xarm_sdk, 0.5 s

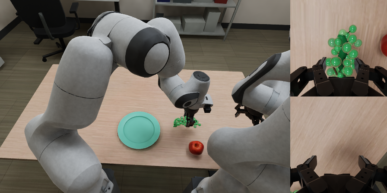R 337 -444 149, 1 0 -100, -83 -56 -1, 85. L 368 -173 85, 1 -2 -100, -100 -10 -1, 55. Camera -173 22 880, 65 4 -75, 8 -100 1
right.set_servo_cartesian([336.7, -443.6, 148.7, -179.6, -0.1, -55.7])
right.set_gripper_position(848)
left.set_servo_cartesian([368.0, -173.3, 84.9, -179.5, -1.1, -84.4])
left.set_gripper_position(553)

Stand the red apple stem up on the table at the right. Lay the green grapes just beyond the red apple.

right.set_servo_cartesian([339.7, -452.6, 150.8, -180.0, 0.2, -54.5])
left.set_servo_cartesian([360.2, -222.0, 25.1, -180.2, -0.1, -83.9])
left.set_gripper_position(154)
